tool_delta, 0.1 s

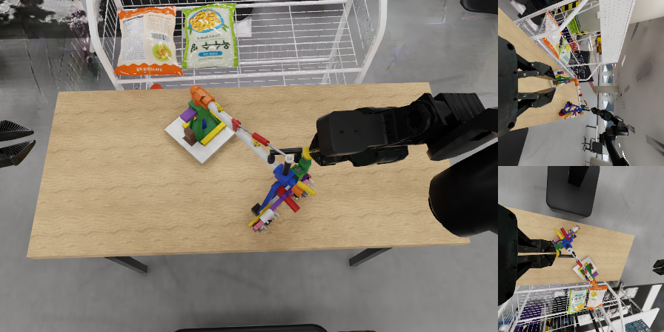R 115 584 270, -44 87 24, -13 -32 94, 0. L -401 606 305, 90 23 37, 38 0 -93, 18. Camera 846, 0 92 38, 100 0 0

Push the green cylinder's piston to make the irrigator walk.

R497502506500500500500 L500500500500500500499
